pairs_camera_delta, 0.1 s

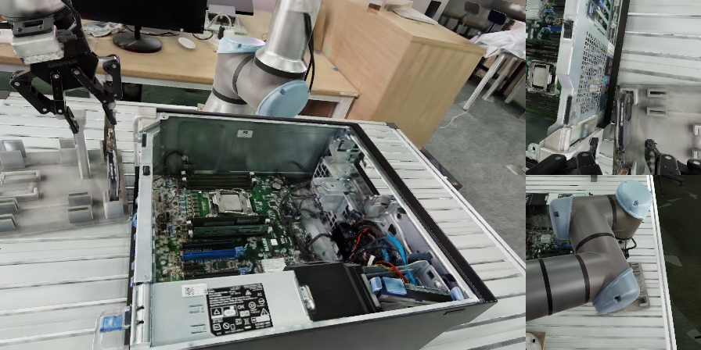R -268 -85 507, 2 69 72, -93 27 -24, 49. Camera 491, 23 -74 -63

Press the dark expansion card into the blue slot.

position x=-4 y=+4 z=+4 rotation rx=-0.2 ry=+0.0 rz=+0.4 grip=+1
